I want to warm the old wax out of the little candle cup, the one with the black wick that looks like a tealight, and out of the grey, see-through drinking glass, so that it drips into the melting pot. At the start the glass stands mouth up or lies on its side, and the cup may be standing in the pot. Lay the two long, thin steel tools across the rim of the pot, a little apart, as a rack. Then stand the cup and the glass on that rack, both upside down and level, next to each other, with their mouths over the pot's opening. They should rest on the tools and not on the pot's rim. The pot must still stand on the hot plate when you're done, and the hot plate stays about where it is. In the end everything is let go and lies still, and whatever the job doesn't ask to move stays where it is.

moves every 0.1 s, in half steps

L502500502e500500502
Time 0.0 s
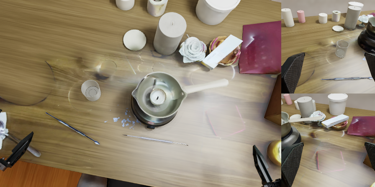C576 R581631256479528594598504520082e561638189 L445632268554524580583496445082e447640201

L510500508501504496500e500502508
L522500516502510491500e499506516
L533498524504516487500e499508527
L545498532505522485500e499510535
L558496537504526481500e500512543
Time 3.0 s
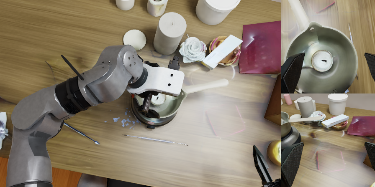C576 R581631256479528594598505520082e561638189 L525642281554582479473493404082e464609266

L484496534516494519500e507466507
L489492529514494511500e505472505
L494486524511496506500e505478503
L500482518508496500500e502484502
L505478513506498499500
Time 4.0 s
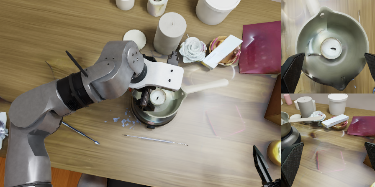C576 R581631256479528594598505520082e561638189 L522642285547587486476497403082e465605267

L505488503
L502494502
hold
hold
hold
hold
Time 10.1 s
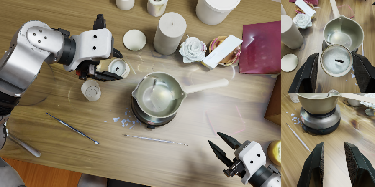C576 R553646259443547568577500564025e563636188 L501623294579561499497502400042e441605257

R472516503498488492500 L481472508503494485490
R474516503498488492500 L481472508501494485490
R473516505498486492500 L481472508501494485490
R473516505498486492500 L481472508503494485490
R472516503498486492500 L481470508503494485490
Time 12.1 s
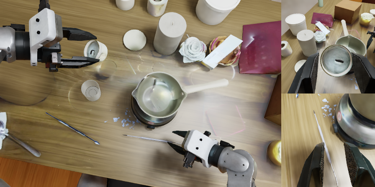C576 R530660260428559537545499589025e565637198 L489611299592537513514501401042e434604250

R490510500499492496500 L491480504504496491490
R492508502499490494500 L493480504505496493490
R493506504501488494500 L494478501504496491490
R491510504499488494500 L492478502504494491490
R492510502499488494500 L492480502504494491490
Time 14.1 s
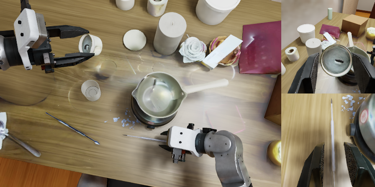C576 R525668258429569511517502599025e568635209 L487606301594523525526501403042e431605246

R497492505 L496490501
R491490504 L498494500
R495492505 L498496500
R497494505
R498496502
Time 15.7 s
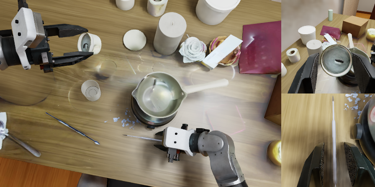C576 R522674259426566510515503599025e566636210 L486605301594522526526501403042e431605245

R504516499501500494476
R504512499501500494476
R504510499501500494489
R504510499
R504510499
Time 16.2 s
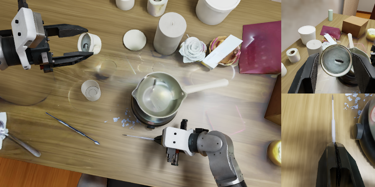C576 R522674259426566510515502599000e566637210 L486605301594522526526501403042e431605245

R506510499
R505486497
R505460495
R505418493498510502500
R499386494500518510500
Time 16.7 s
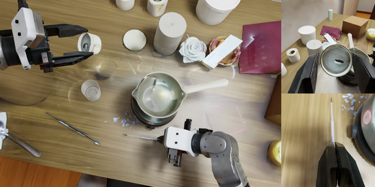C576 R524667259429570514519500598000e568635210 L486605301594522526526501403042e431605245

R496368501499524515500
R491364508497526517500
R495380525496526513500
R497396537496524509500
R498426551493522507500
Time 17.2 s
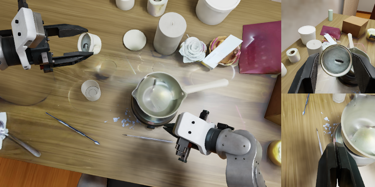C576 R524644265430565529537499593000e570631217 L486605301594522526526501403042e431605245

R498450560493520505500
R498472553491516506500
R498488553492516502500
R500498551494514501500
R500500551498512498500
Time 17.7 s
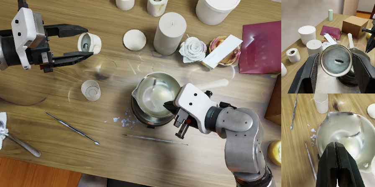C576 R523637277433565535549503587000e567626229 L486605301594522526526501403042e431605245

R503500544500510498500
R502496540502510498500
R502496530502506498500
R503498524502506498500e500488512
R502502522502508498500
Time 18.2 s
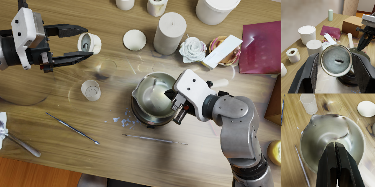C576 R525638285438568541557502582000e565625233 L486605301594522526526501403042e431605245

R497502517502506498500
R490500512500502500500
R492500512500504500500
R492500512
R494496509
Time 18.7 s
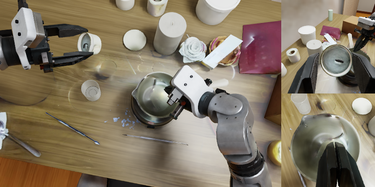C576 R525640287442569543560502580000e564625234 L486605301594522526526501403042e431605245

R495492505
R495490503
R495490503
R495490503
R495490503
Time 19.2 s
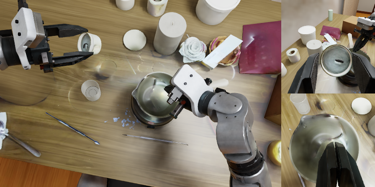C576 R525640287442569543561501580000e564625235 L486605301594522526526501403042e431605245

R496492501
R496494501
R498496500
R498496500
hold
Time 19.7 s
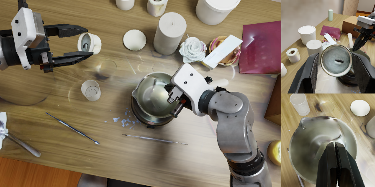C576 R524639288441568544560501580000e564624235 L486605301594522526526501403042e431605245

hold
hold
hold
hold
R515492475499490496524
R531484449496478491524
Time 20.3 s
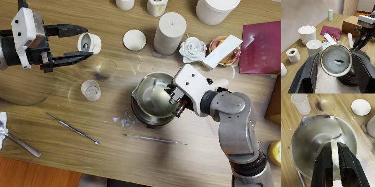C576 R526638286441569542558500581014e566624234 L486605301594522526526501403042e431605245

R529484449498478492517
R521492441497478496500
R521502433498478498500
R522500445499484496500
R510512447502482498500
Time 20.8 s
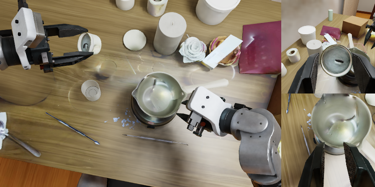C576 R532638274439572532546500589024e574621225 L486605301594522526526501403042e431605245

R505526442500482500500
R500548441500480498500
R492556449502478498500
R489548465502482500500
R487556476504484497500
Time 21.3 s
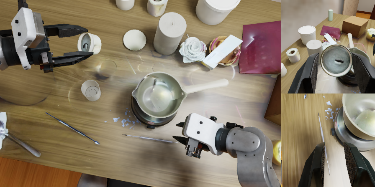C576 R531647262434572521533503594024e575625215 L486605301594522526526501403042e431605245

R483562485504486497500e495514476
R485570487501488496500e494514479
R492552489501490496500
R494546491501492496500
R495542497501492496500
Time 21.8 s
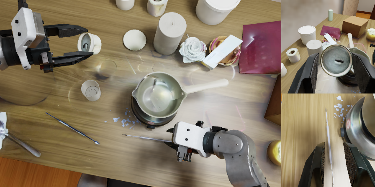C576 R527657260432571515524502597024e574628212 L486605301594522526526501403042e431605245

R495542497499492496500
R497538496499492496500
R498530498501494496500
R498526498501494496500
R500524498501496496500
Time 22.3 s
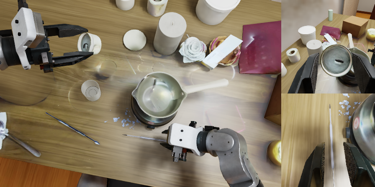C576 R525663259430571511518503598024e573630212 L486605301594522526526501403042e431605245

R500526498501496496500
R500526498502496498500
R502522498
R504514497
R504512497
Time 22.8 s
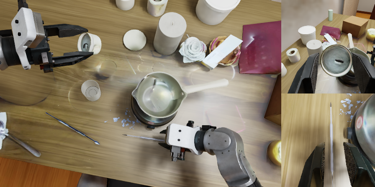C576 R524665259430570509516503599024e572631212 L486605301594522526526501403042e431605245

R504510497
R504510497
R505510497
R504506497
R502504498
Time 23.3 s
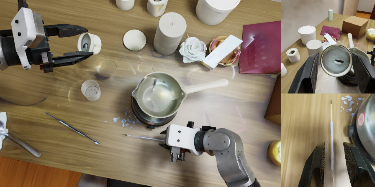C576 R525666259431572510516502599024e572631212 L486605301594522526526501403042e431605245

hold
hold
hold
hold
R496514499
R492528500500498498500
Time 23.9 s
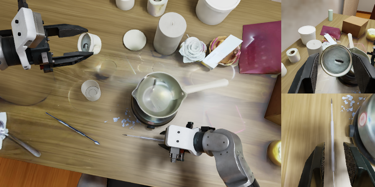C576 R525667259431572510516502599024e572631212 L486605301594522526526501403042e431605245

R494526501
R498526500
R498522502
R496522503
R498520500
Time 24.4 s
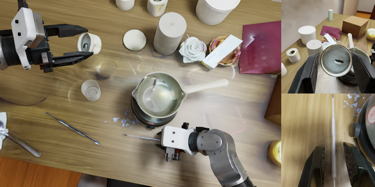C576 R523673259431572509515502599024e570633212 L486605301594522526526501403042e431605245

R500514500
R500514500
R498516500
R498514500
R500512500
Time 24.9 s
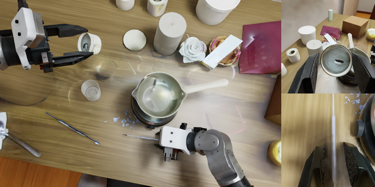C576 R523675259431572509515502599024e569634212 L486605301594522526526501403042e431605245

R500510500
R500506500500500500477
R502506498498500500477
R504506499498502498489
R506506501
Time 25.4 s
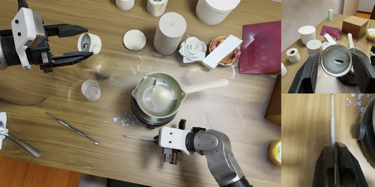C576 R522675259431571509513501599004e568634212 L486605301594522526526501403042e431605245

R506506501
R506506499
R504506499
R504506499
R504506499
R504506499
R504506499
R504506499
R504506499
R504506499
R504506499
R504506499
R504506499
R504506499
R504506499
R506480499
R506456499
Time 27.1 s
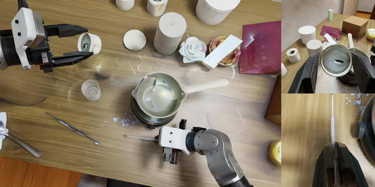C576 R523675259432573509515502599005e569633212 L486605301594522526526501403042e431605245

R508414498499510506497
R502378500504516520497
R499358506503524526497
R500356512501524526497
R500368531500524520497
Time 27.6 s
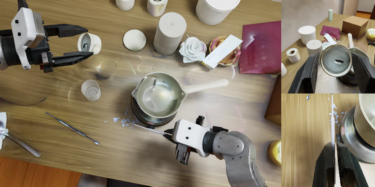C576 R526651262429567523531501595005e573629213 L486605301594522526526501403042e431605245

R500382543497524517497
R496414554496524509497
R493442558493522507497
R493470546493516504497
R492490544490514500497
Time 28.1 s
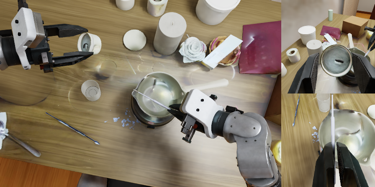C576 R526636275432564535547502588005e571624226 L486605301594522526526501403042e431605245

R492500542491512498497
R492502544495512497497
R496504540497510495497
R499502535499508494497
R502502530498508492497
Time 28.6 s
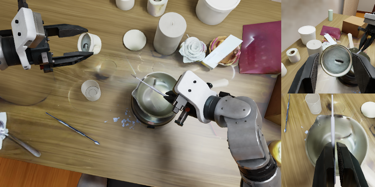C576 R524637283436568536553505584005e568622233 L486605301594522526526501403042e431605245

R500506522501508494497
R500506520500508492497
R500504518500508492497
R500504520500508492497
R500504518500508492497
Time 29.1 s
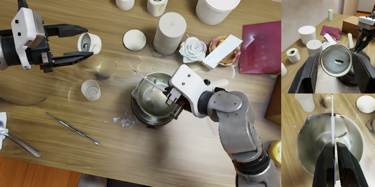C576 R524640286442572538559504581005e566621236 L486605301594522526526501403042e431605245

R501498514503506495497
R500494510
R500492508
R499490506
R499490504
R499490504
R499490504
